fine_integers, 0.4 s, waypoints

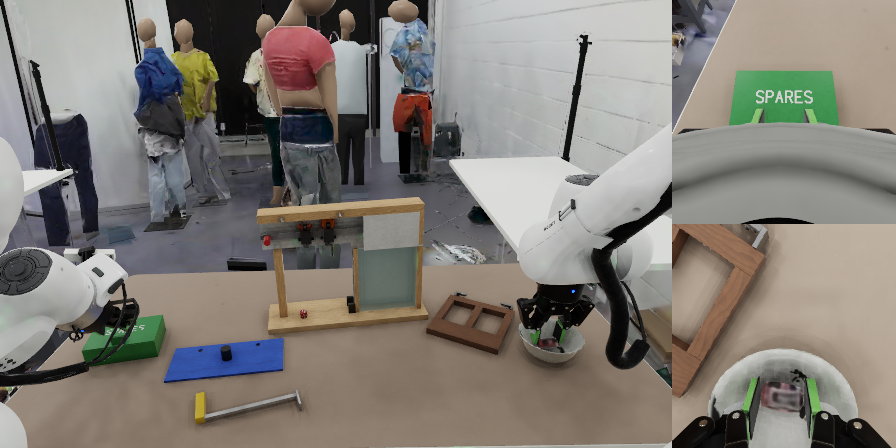R 458 -427 32, 17 0 -99, 0 -100 0, 43. L 476 435 85, 68 13 -72, 18 -98 0, 45. Camera -268 -27 581, 93 1 -37, -1 -100 -4
45819,-42743,3239,-31292,47,-2646,4317,47598,43508,8486,-28387,-2532,-11462,4481

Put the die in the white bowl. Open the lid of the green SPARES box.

45871,-42651,5998,-31304,54,-2638,5254,47650,43496,7020,-28410,-2516,-11480,4420
